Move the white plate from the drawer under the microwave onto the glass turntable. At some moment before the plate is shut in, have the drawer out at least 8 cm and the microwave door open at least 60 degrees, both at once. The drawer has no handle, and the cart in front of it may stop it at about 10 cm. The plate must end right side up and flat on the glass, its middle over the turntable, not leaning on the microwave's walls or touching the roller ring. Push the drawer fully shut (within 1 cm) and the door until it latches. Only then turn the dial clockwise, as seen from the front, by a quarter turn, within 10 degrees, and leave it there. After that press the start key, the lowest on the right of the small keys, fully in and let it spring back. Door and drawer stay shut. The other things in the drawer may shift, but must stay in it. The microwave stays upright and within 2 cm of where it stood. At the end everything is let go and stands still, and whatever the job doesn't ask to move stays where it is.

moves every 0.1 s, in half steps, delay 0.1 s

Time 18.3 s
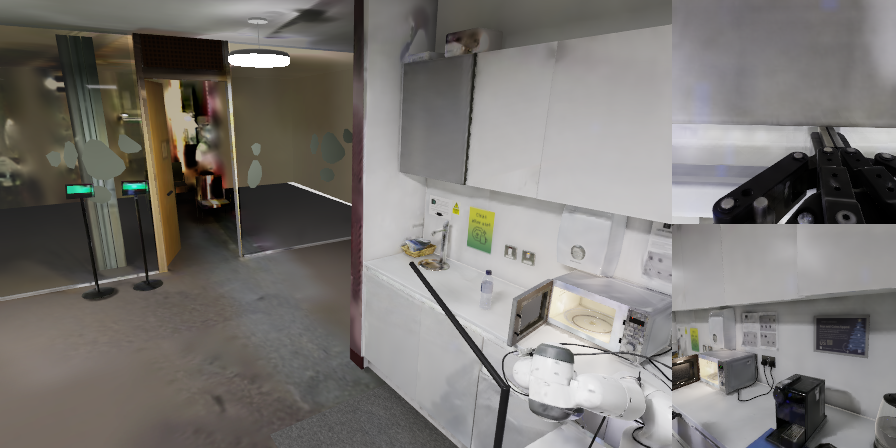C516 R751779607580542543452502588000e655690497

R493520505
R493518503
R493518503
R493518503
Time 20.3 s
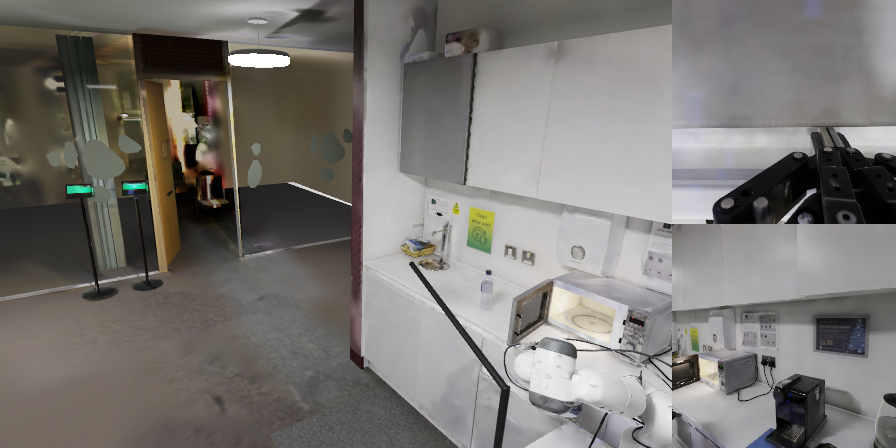C516 R750779607579546541454499589000e656686498

R435532468477494535500
R435532466478494537500
R431532463478494537500
R432530460478494537500
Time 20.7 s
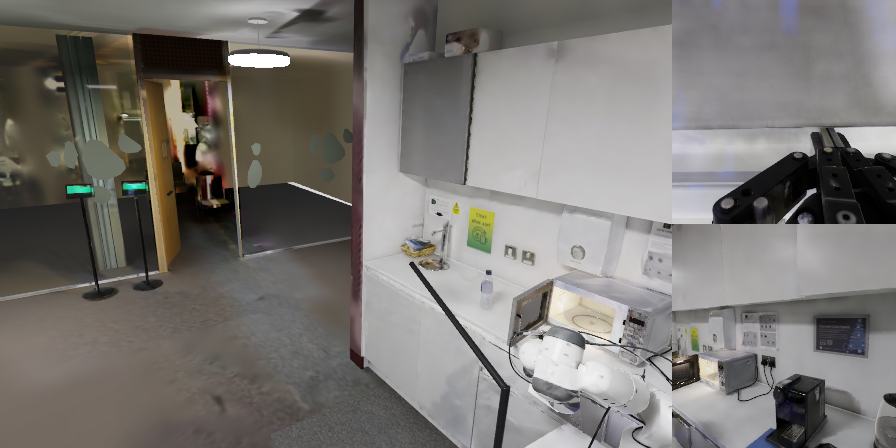C516 R746780605574555539455499589000e661676500

R433530456479494534500
R436528453480494530500
R448524456482494525500
R455522458483494517500
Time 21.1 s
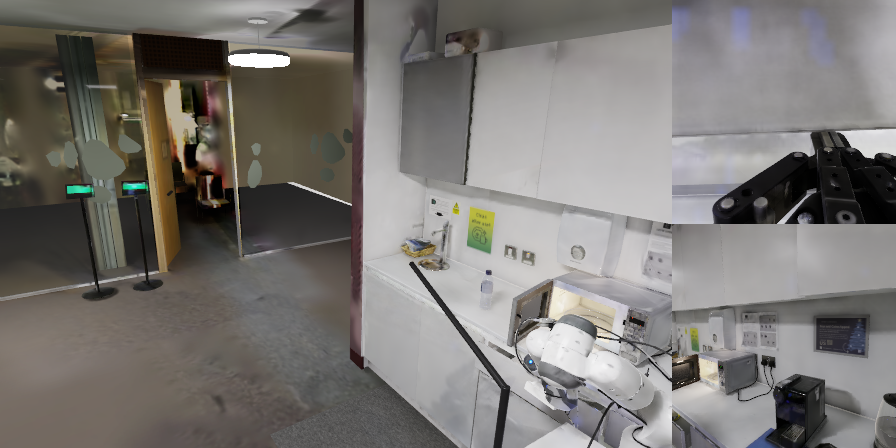C516 R740781604568564537454497589000e665668501

R500500500500500500500
R500500500
hold
hold
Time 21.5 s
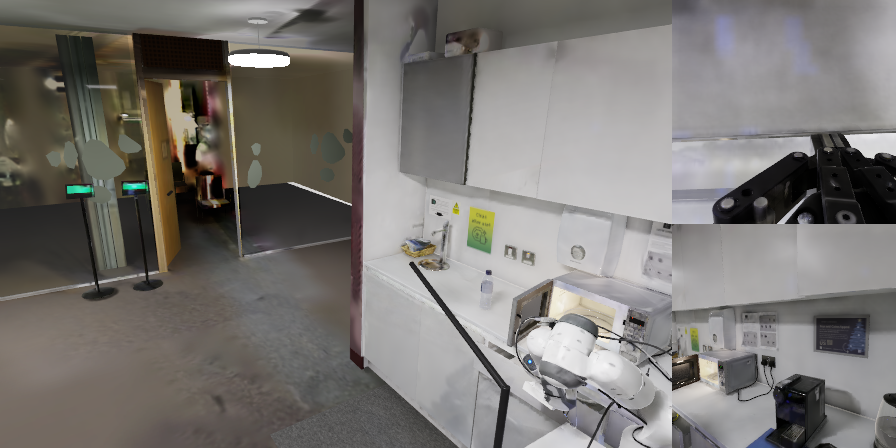C516 R738782603567564537454497589000e666667500

hold
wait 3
R500504496495498498500
R499508492492496497500
R497510486491496499500
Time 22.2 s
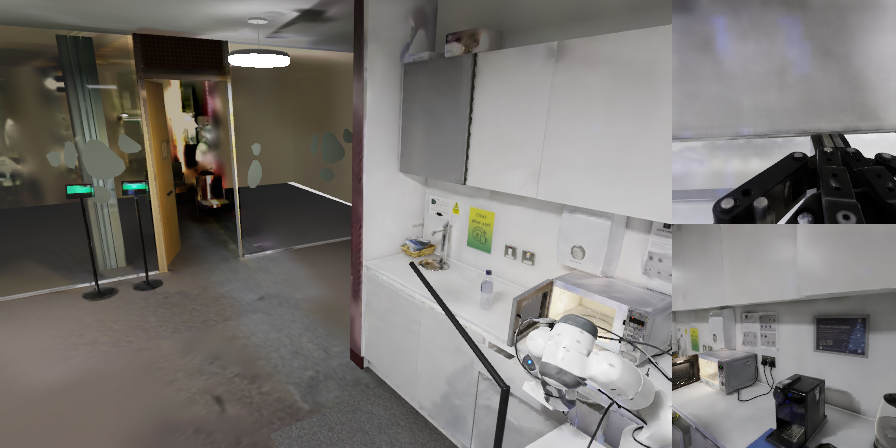C516 R738782604567564537454497589000e666667500

R493512483490496502500
R490512480489496504500
R488512477490496506500
R485514474489498509500
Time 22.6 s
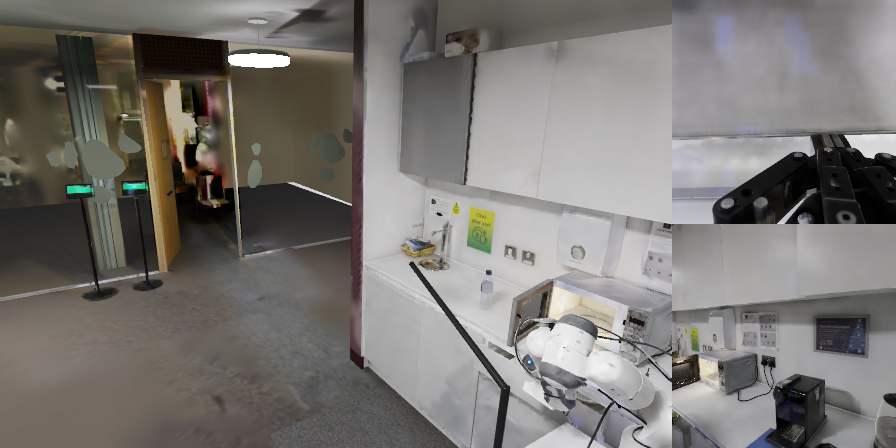C516 R738782604567564537453498588000e666667500

R482514471489498511500
R482514471489498511500
R484514472489498511500
R484514472489498511500
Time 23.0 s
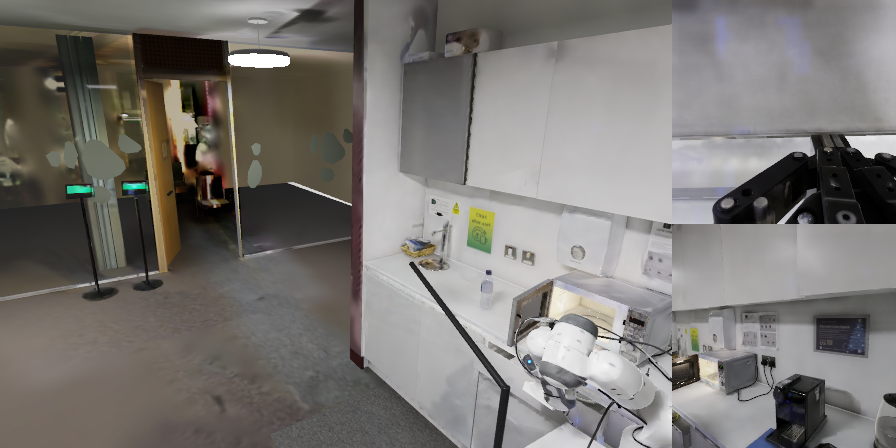C516 R738782603567565537453498588000e666667500

R487512473489498511500
R487512473490498508500
R488512475490498508500
R490512474490498508500
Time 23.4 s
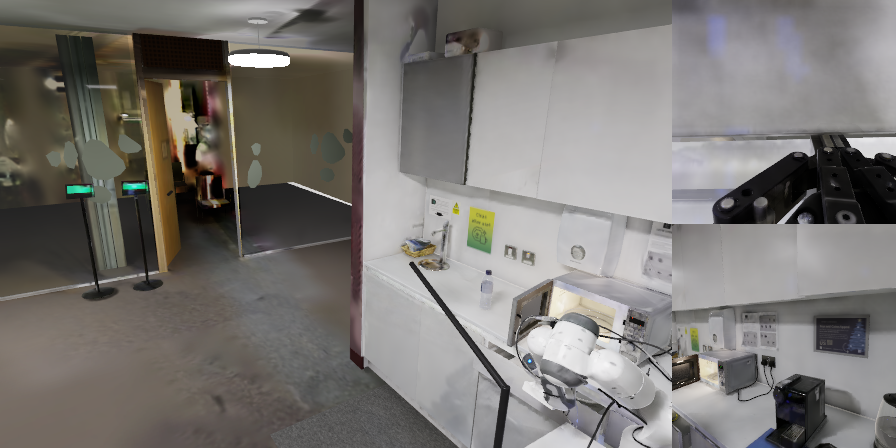C516 R737782603566565537453499588000e667666500

R490512474490498508500
R490512474490498508500
R490512474490498508500
R490512474490498508500
R490512474490498508500
R490512474492498507500
R490512474492498507500
R484510476492498507500
R478510477491500506500
R475510476493500505500
R472510474493500505500
R472510474493500505500
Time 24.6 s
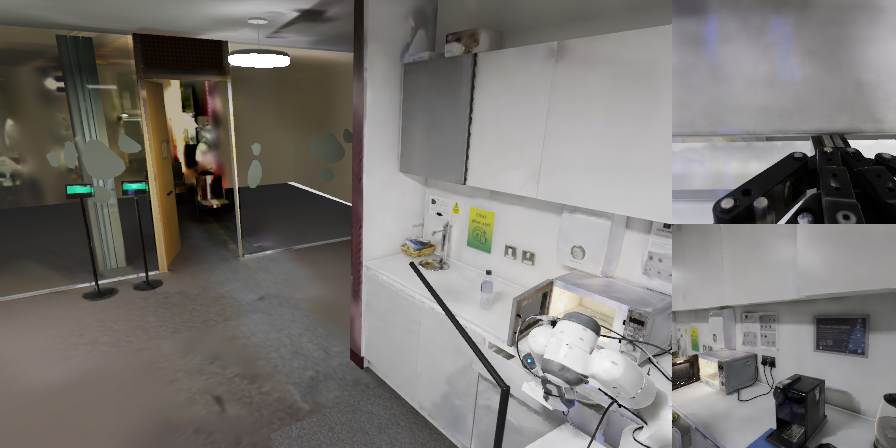C516 R736782603566566536452499588000e667665500

R474508474494500507500
R474508474496500506500
R474508474496500506500
R476508473496500506500
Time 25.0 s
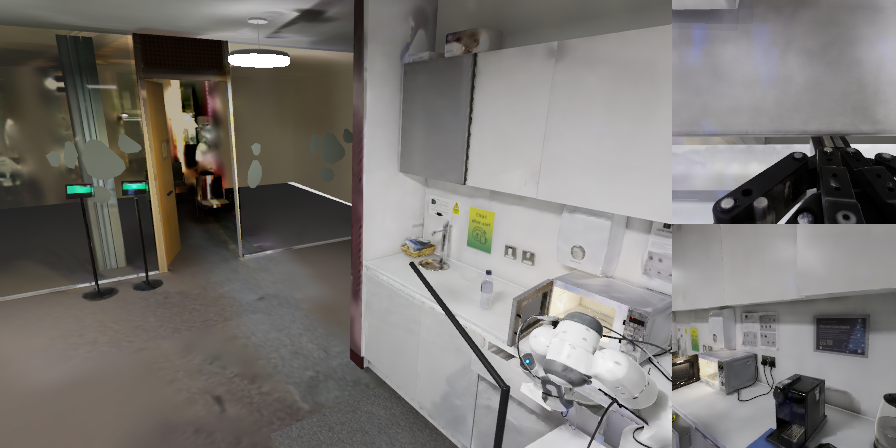C516 R734783601566566536452500588000e668664498

R476506473496502506500
R477506475498502505500
R479506474498502505500
R479506474498502505500
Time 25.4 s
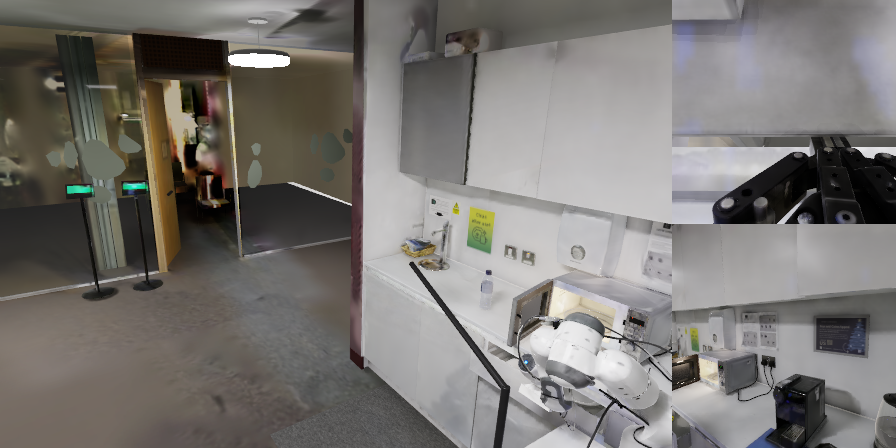C516 R732783600565567536451501587000e668664496

R480506476498502505500
R480506476498502505500
R481506475498504505500
R485506478499504507500
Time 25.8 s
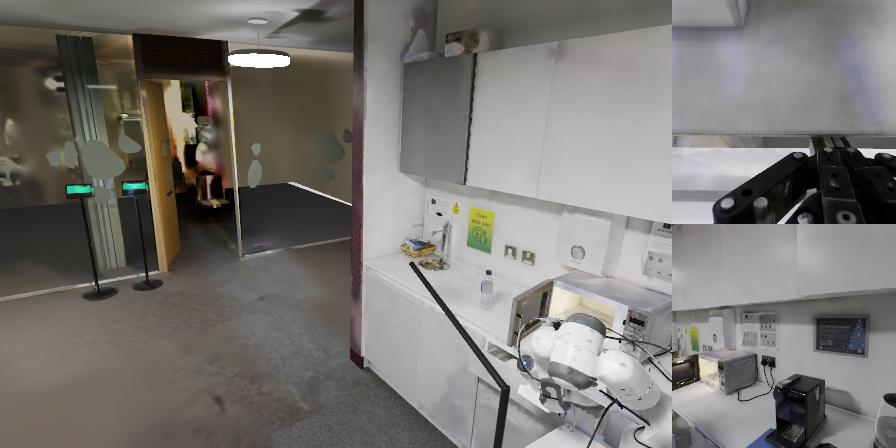C516 R730783599565566536451501587000e668664495

R487506479499504507500
R487506479499504507500
R487506479499502507500
R487506479498502505500
R487506479498502505500
R487506479498502505500
R487506479498502505500
R487506479498502505500
R487506479498502505500
R487506479498502505500
R487506479498502505500
R487506479498502505500
R493488483494500513500
R500470489492496518500
R502452499485494528534
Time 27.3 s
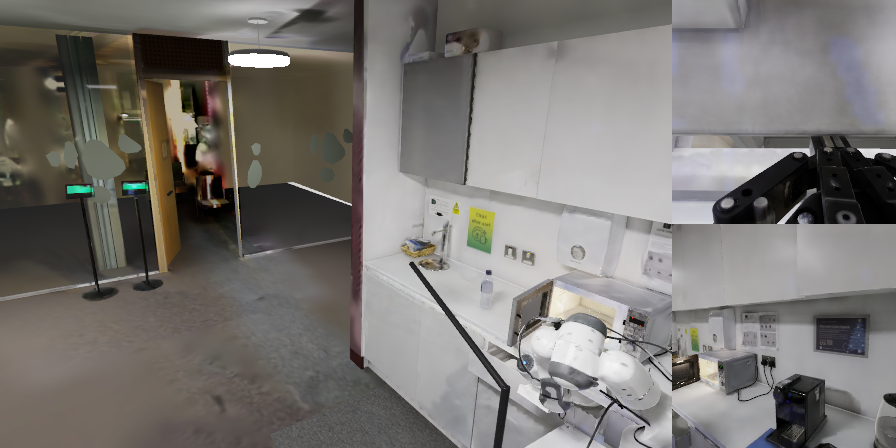C516 R730782599565567536451500587000e670662494

R509440511479492534534
R505444524475494540531
R501456530470496544522
R494466533467498548514
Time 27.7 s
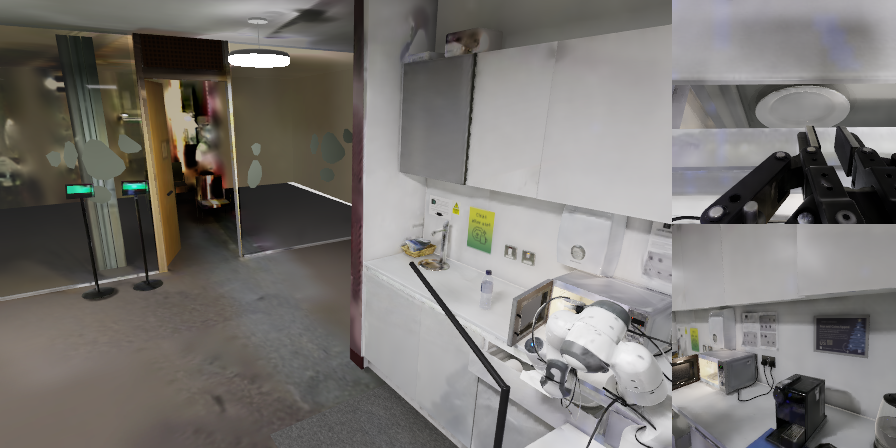C516 R730773603554577534448499586024e682650496

R486466540467498546505
R488478529473498535500
R491492515481498523500
R496500501487498512500
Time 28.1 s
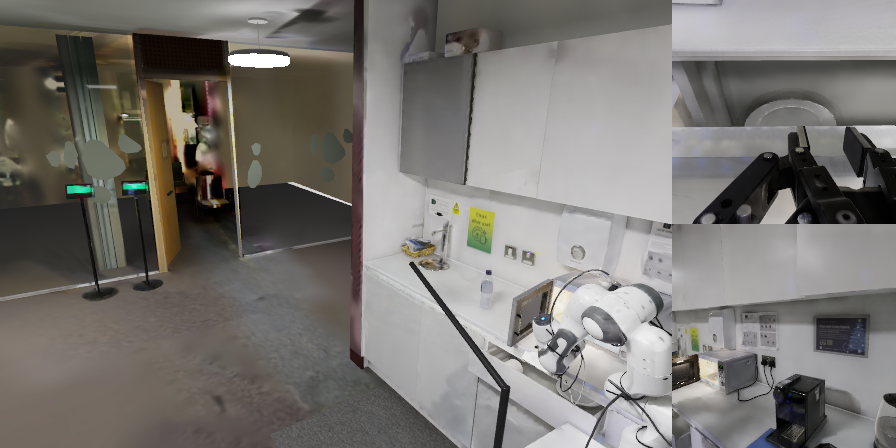C516 R729767609538589524448499586034e701638504

R503500497493498503500
R510494498
R515490500
R516490502
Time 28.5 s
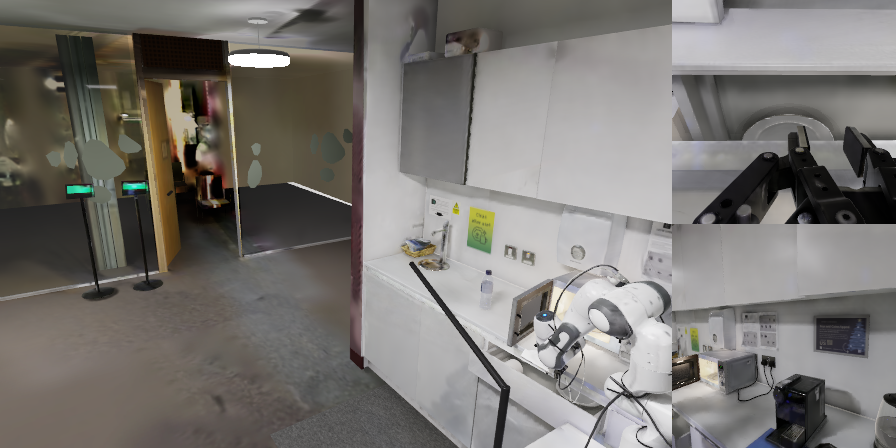C516 R727769608533592521448500585034e707635506

R514490503
R512494502
R506496500
hold
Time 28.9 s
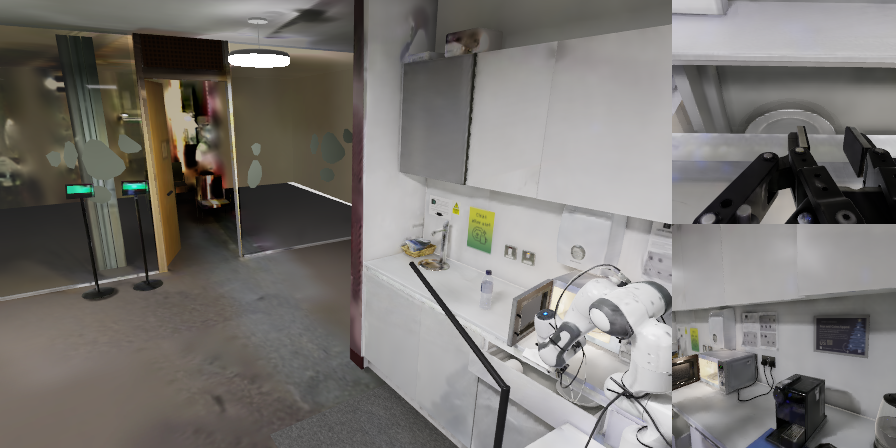C516 R728768609534592520448501585034e708635506

hold
hold
hold
hold
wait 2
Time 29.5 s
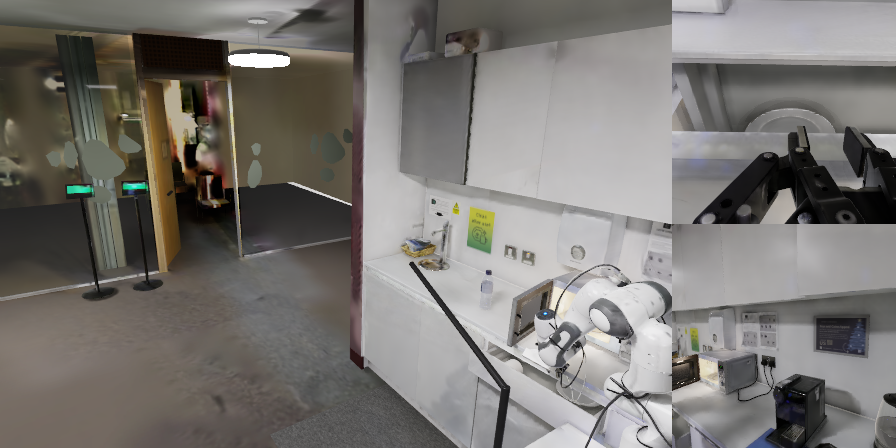C516 R728767609534592520447501585034e708635506

hold
hold
hold
R477492512504506494466
R453480523507510491466
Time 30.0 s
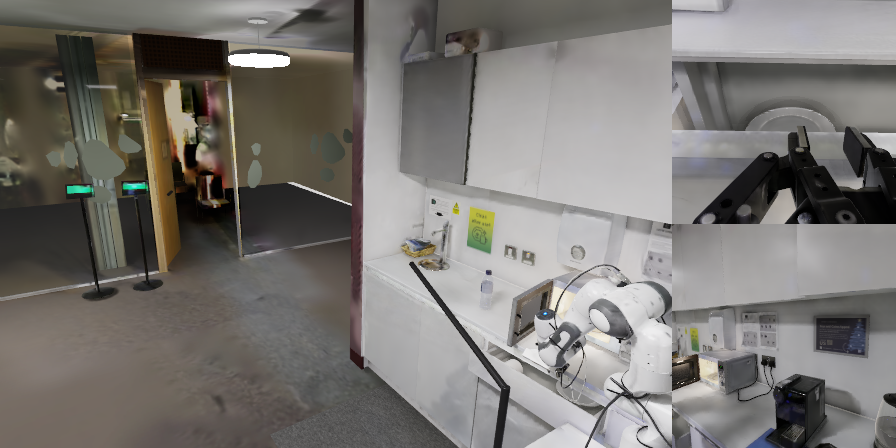C516 R729767609535592520447501585032e707636505

R431470537509516485469
R422462548512518482478
R423458555513520480487
R446468543511518485500
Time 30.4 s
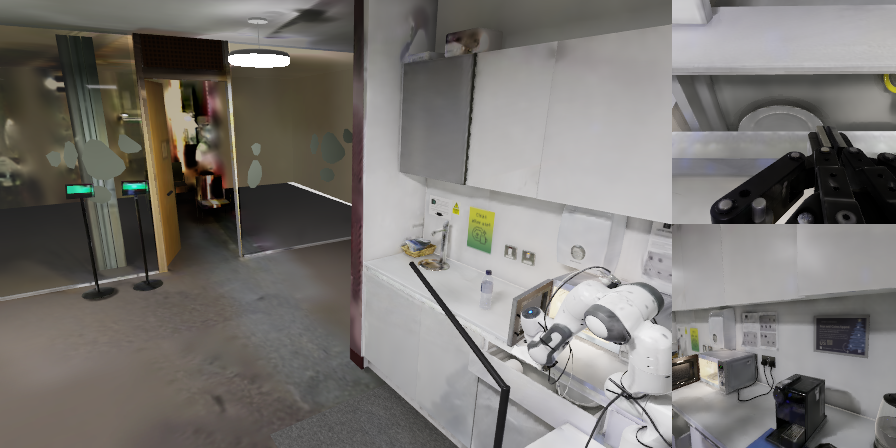C516 R719764612541588522451502587002e701638504

R448474549510520487500
R444476555509522490500
R434476565509524490500
R445480557508520493500
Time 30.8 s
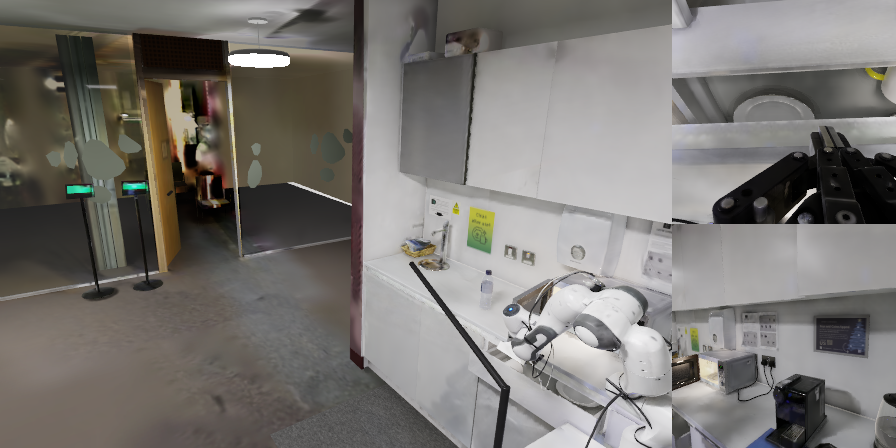C516 R710759618550584522458502591000e693642504

R443482562507520491500
R441486569505522491500
R434486578505524491500
R446490569507520495500
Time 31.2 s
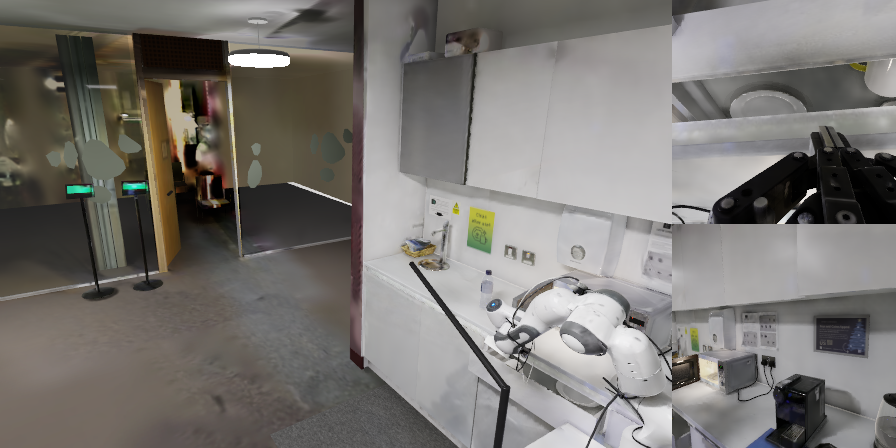C516 R702756625556581519465502594000e685648508

R445492572506520493500
R440492576506520493500
R430490584506522493500
R443492573506518498500
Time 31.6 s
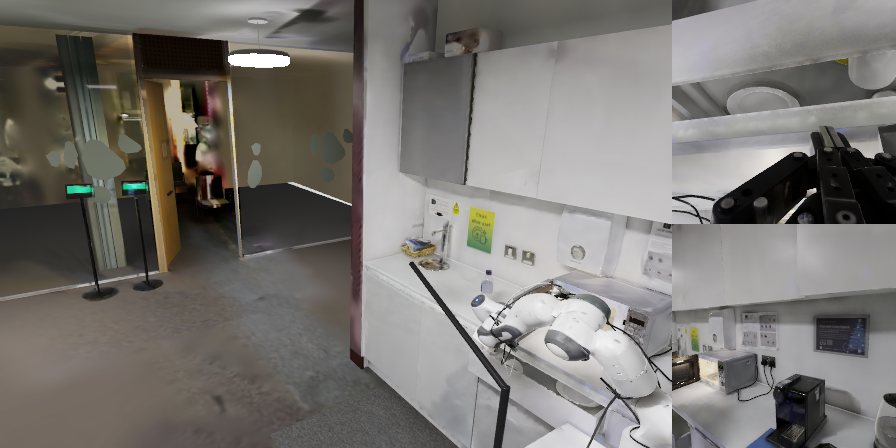C516 R695754632561578515473502596000e677656514

R448494579506520498500
R452494588505522496500
R453492588506522498500
R482494595506520500500
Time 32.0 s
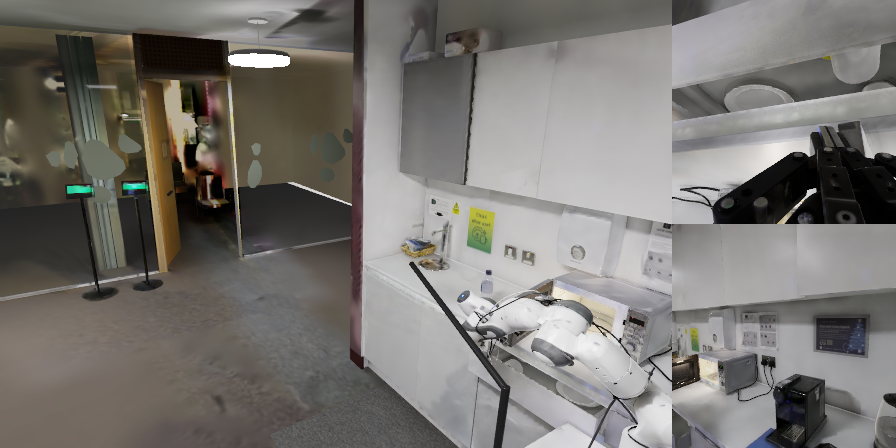C516 R688753641566574511481502598000e672666522

R512496599505520502500
R521498584503518503500
R537498576502514506500
R544496566503512507500
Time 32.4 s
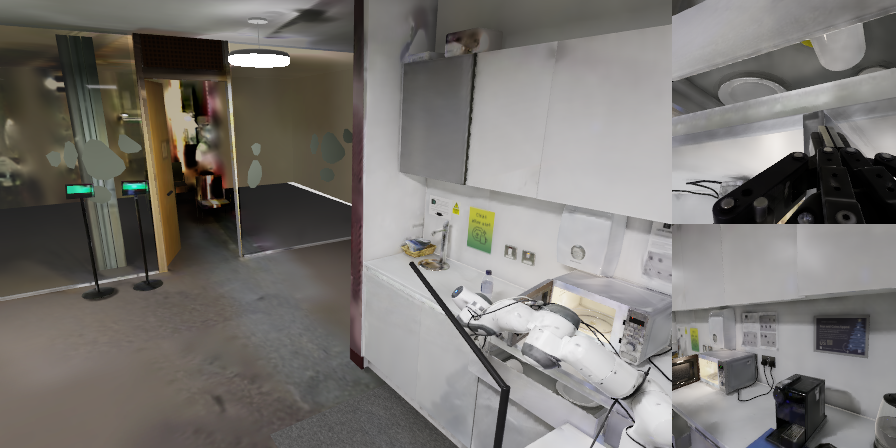C516 R690752650569572507488501599000e670675532

R541494533501504508500
R536492503499500509500
R536490477500494511500
R539490458502488510500
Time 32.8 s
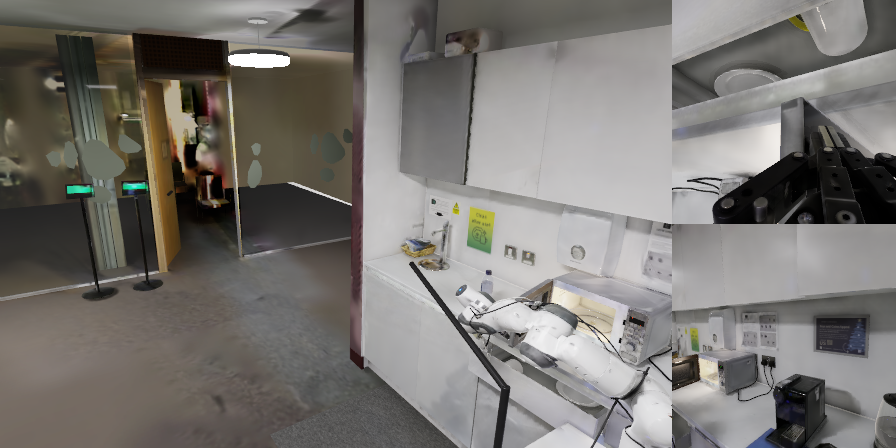C516 R699753655570571504493501600000e671677536

R550490441501484513500
R558492429499482513500
R557494432499484513500
R563498432497484514500
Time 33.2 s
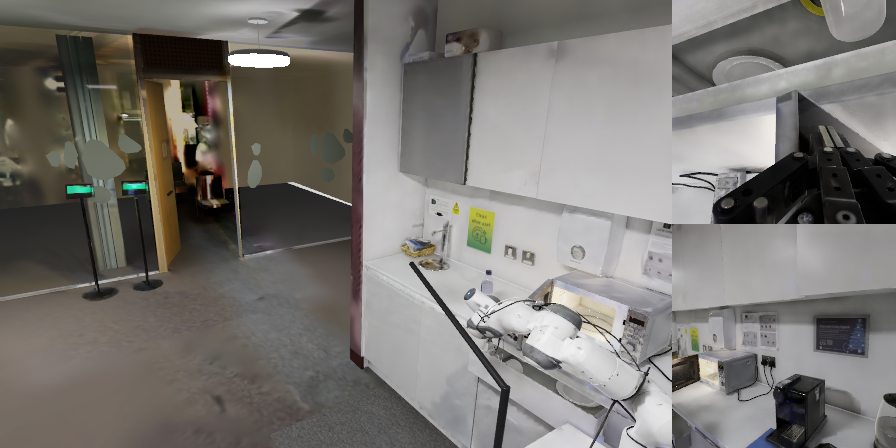C516 R706752649571570510486500599000e670672527

R566500435497482514500
R560502441497482514500
R562506440497482514500
R563508438497480514500
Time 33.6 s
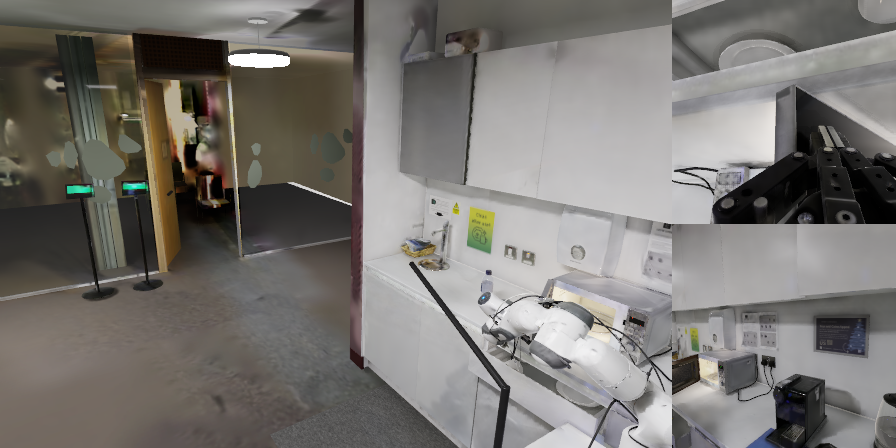C516 R716751640570570514480501598000e671665518

R545510452499484513500
R545512452497484514500
R545512452496482512500
R547510457498482512500
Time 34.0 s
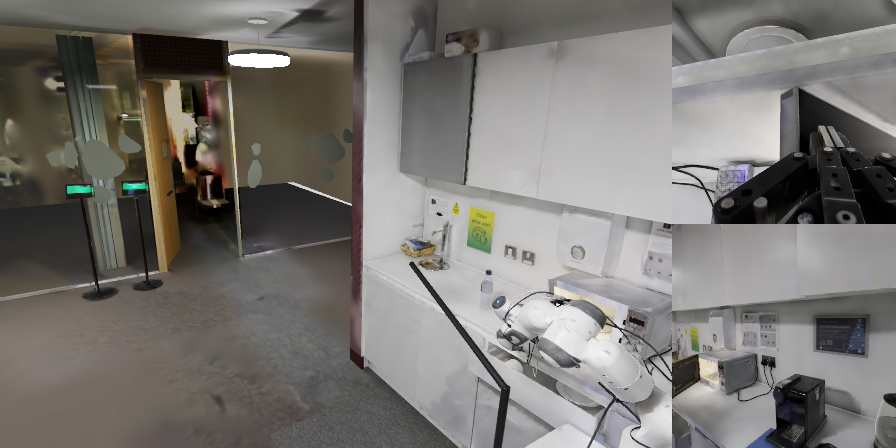C516 R725750633568571519473501596000e673659511

R545512462498484512500
R537514470496486512500
R532516477495486515500
R490516496493486525500
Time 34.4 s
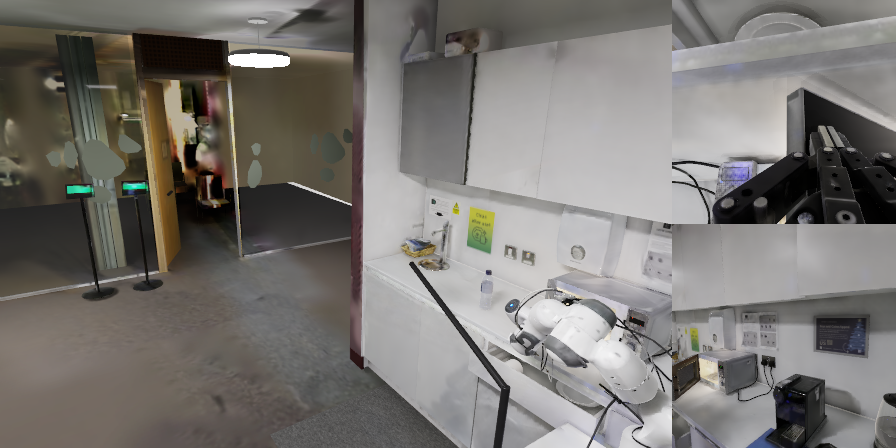C516 R733750627566571522467501595000e676655506

R446518511490486534500
R438516516489488532500
R423520533488488539500
R415524545485490543500
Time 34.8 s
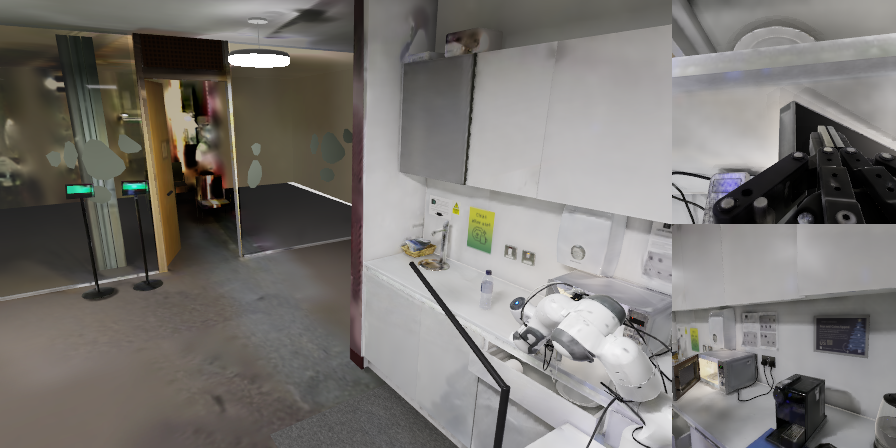C516 R730751627560577523462502593000e681651507

R422524547484492541500
R425528560483492543500
R428528572482490546500
R436524567484492541500
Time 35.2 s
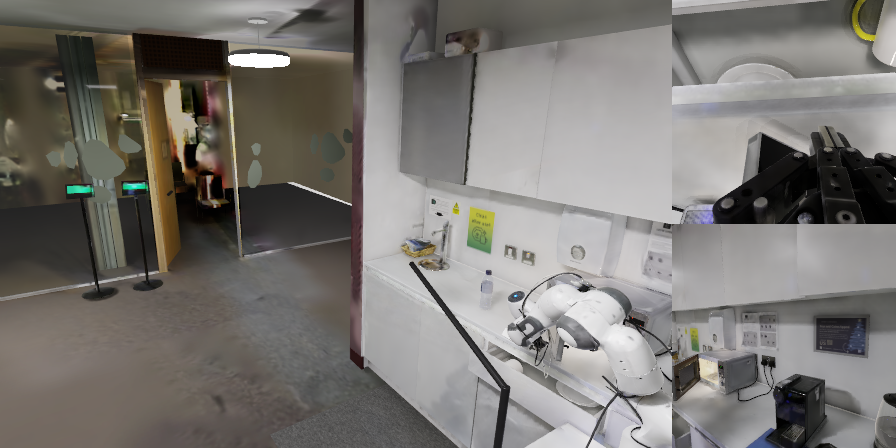C516 R721755632547586520457503590000e688647514

R437518573484490541500
R432516577483490543500
R432516577485490543500
R436522582486490540500
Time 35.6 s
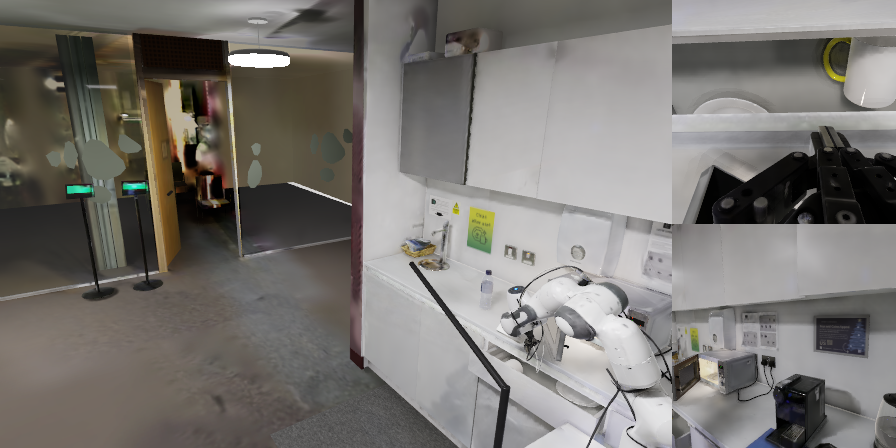C516 R713761640531594513453504588000e693647526

R442528586487492538500
R453526577490494530500
R463534573494496522500
R469538568497496519500
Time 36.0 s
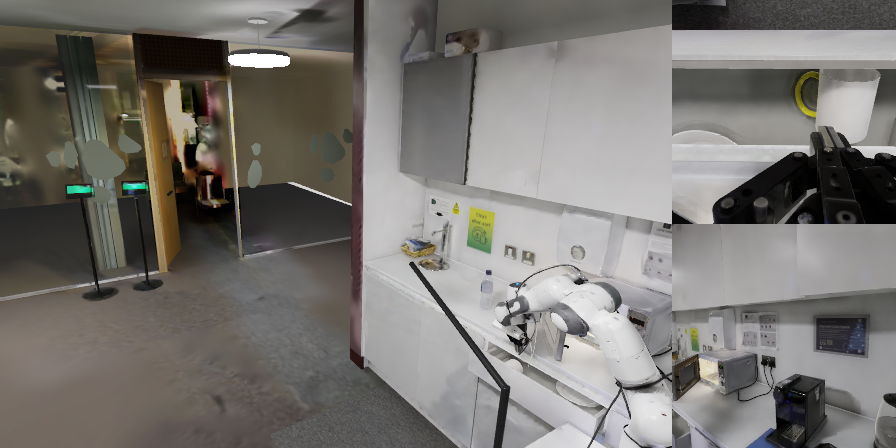C516 R707767648515599506449503586000e696652536

R470536564498498516500
R477520555499500513500
R482512551501500513500
R481504549502500514500
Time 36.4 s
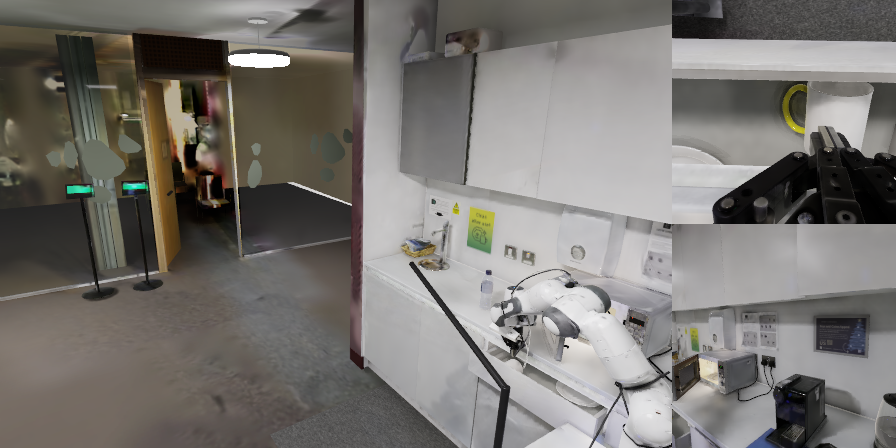C516 R705775652511599502448504585000e694658543

R482502546502500514500
R484498545503500514500
R485496543503502512500
R485496543503502512500
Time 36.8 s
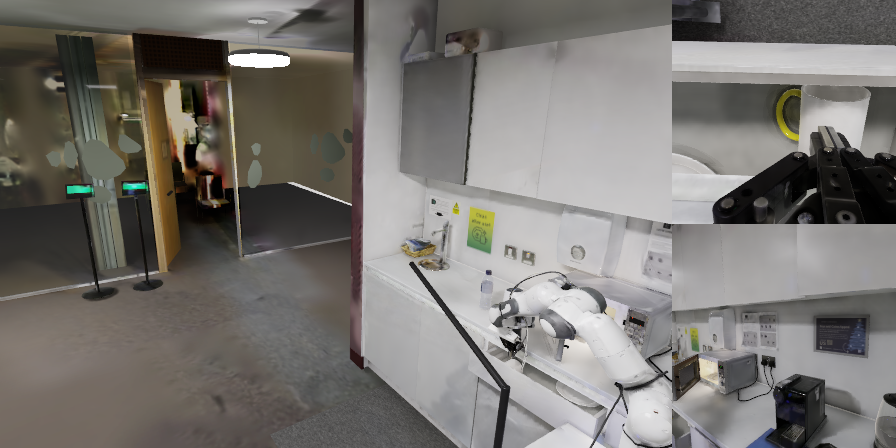C516 R704779654509600500447504585000e694661546

R482494542503500512500
R483494543503500514500
R486490540504500511500
R487484538504502511500
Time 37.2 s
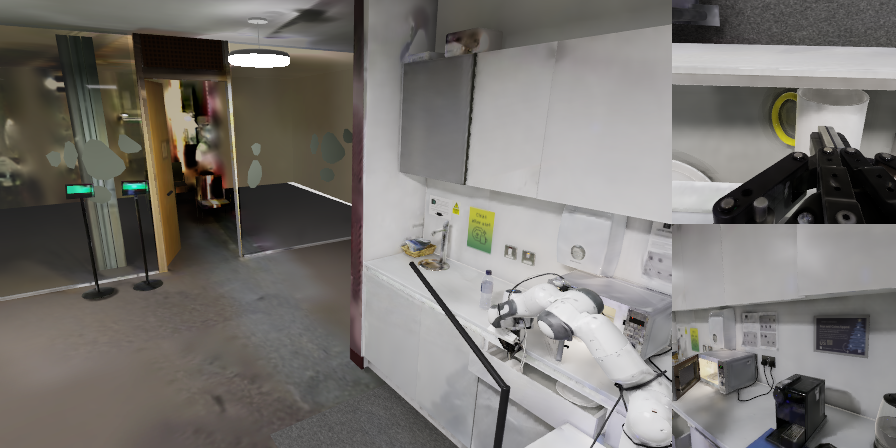C516 R703782655508600499447505585000e693664548

R486478534504502511500
R485476532504502511500
R485474532506502510500
R487476531506502510500
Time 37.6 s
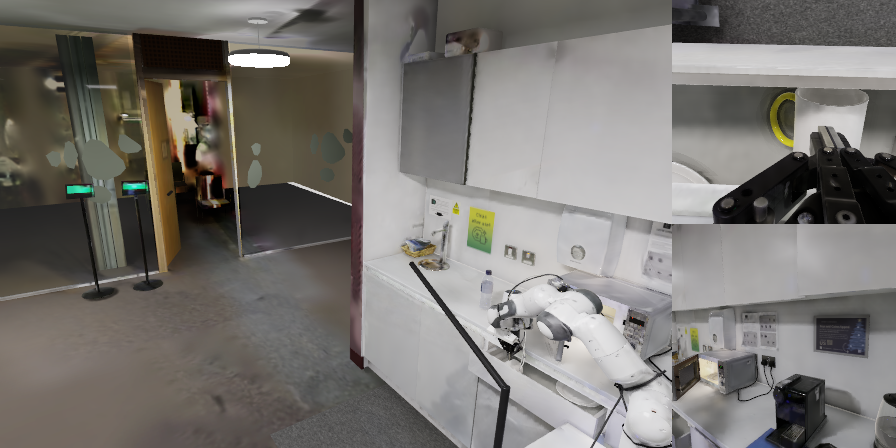C516 R703782656507600499448505585000e693665549

R491478525504500509500
R493484516503500507500
R496490506
R495494498
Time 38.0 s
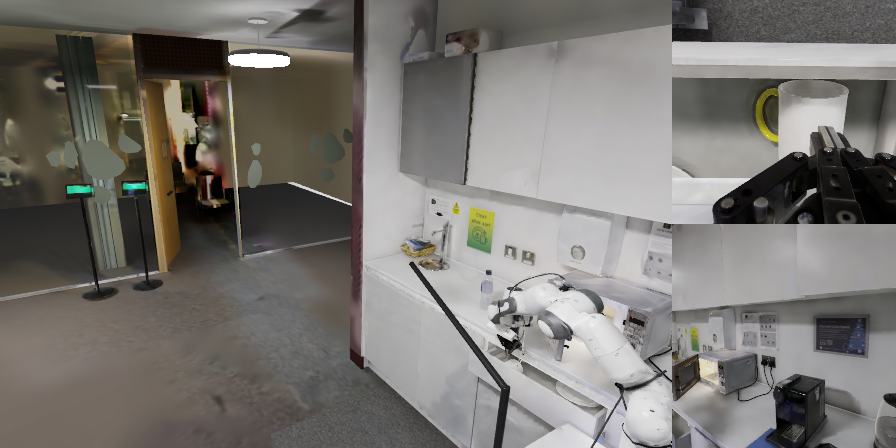C516 R702780660504600501448501585000e695665551

R495496493
R495496493
R500496494
R501498493
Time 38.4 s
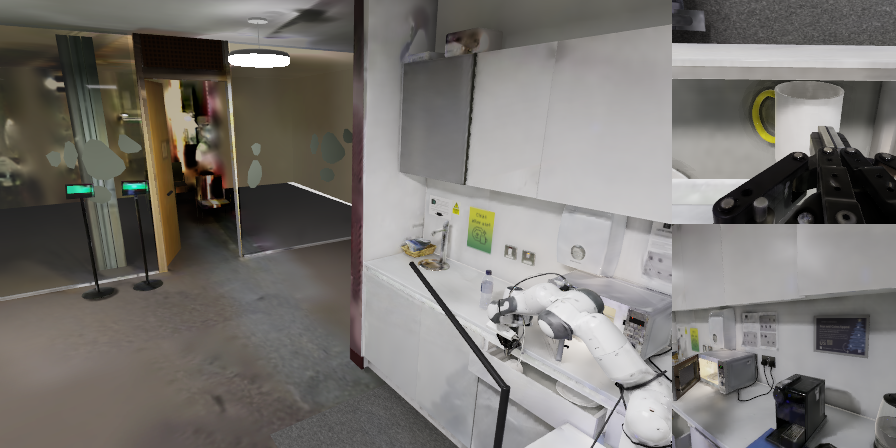C516 R701780660503600502448500585000e695665551

R501498493
R503500492
R502502495
R502502495
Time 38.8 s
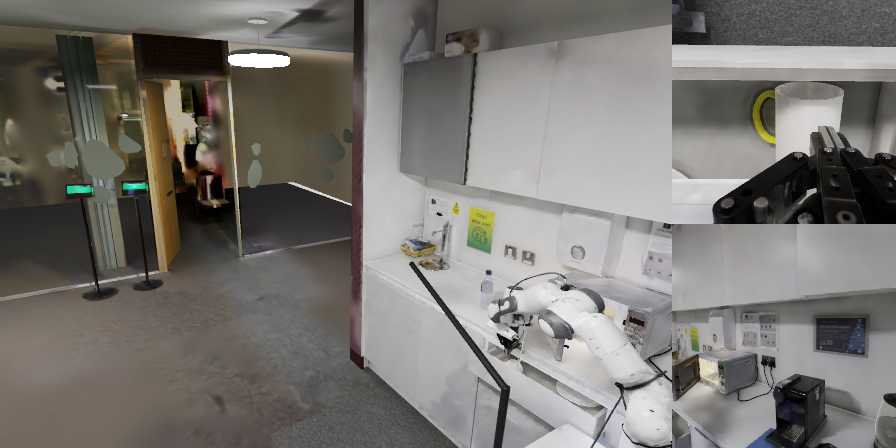C516 R701779660502600501448500585000e696664550

hold
hold
hold
hold
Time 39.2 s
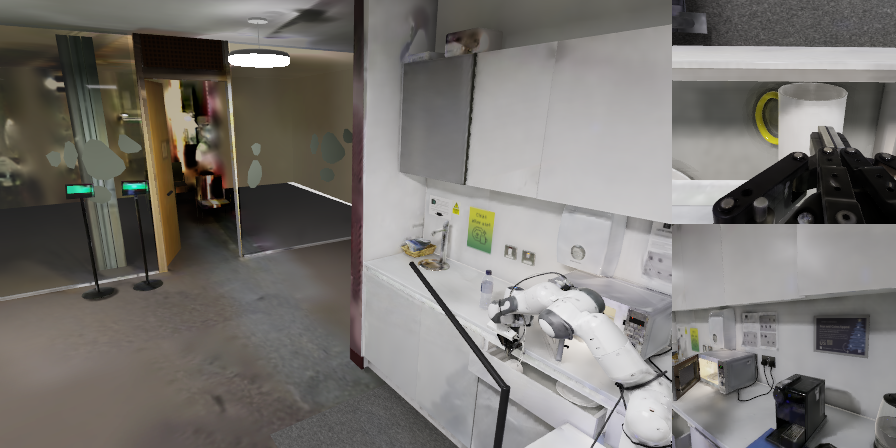C516 R702779659502600501448500585000e696664550

hold
hold
R503498503
R503498503
R495514498499500503539
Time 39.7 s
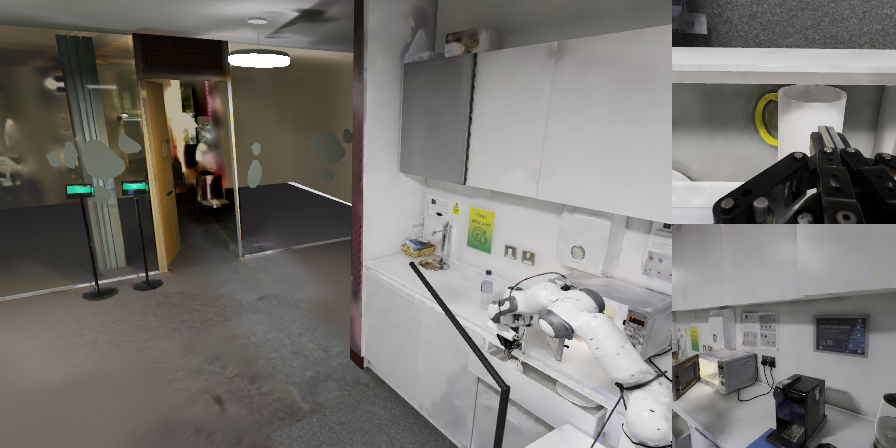C516 R701779659502600501448500585000e695664550

R487530494495500509539
R478546489492500512537
R471558488491500515529
R475564493491500515520
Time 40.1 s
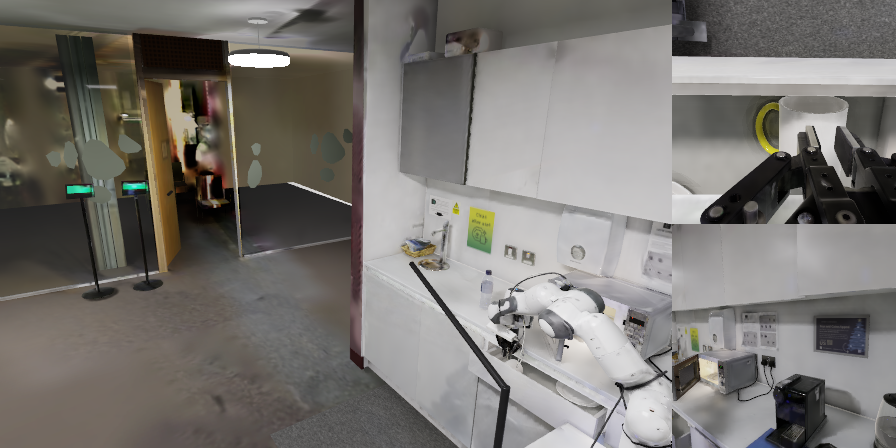C516 R699782657499600499448500585024e696664550

R481564497490500513512
R491548504493500509500
R495542509494500507500
R494538513496500506500
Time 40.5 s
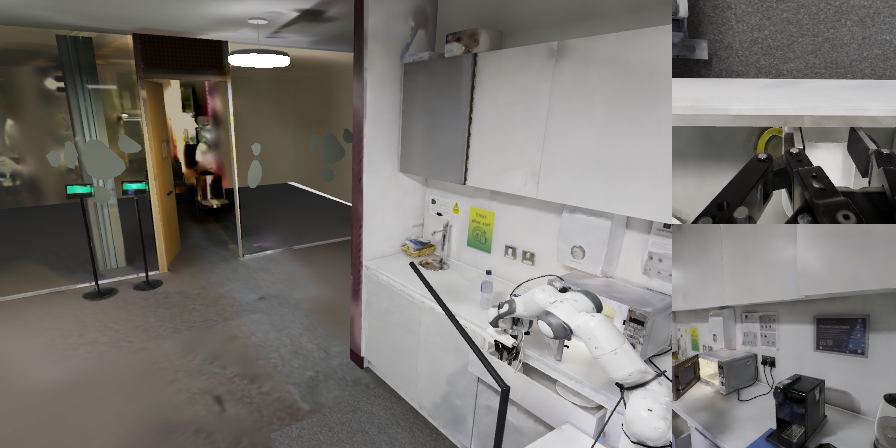C516 R697789655494600496448500585040e696666552

R493532516
R494534517
R494534517
R495534519
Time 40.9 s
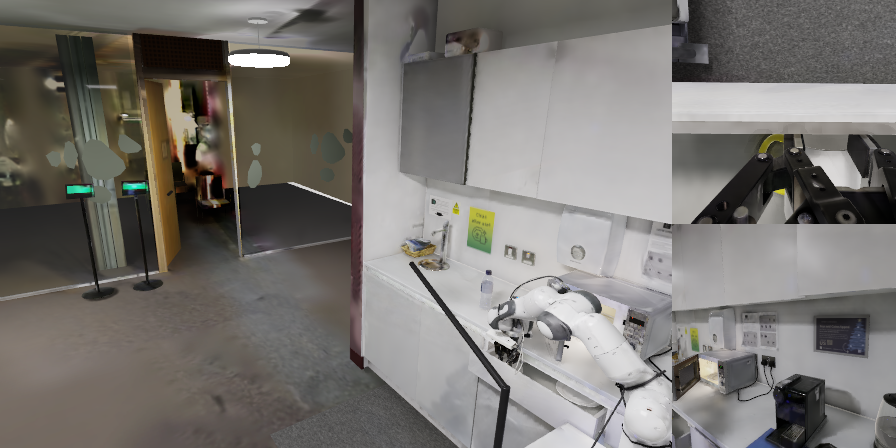C516 R697791654492600495448500585040e696668553

R495536519
R496536521
R496536523
R496530523
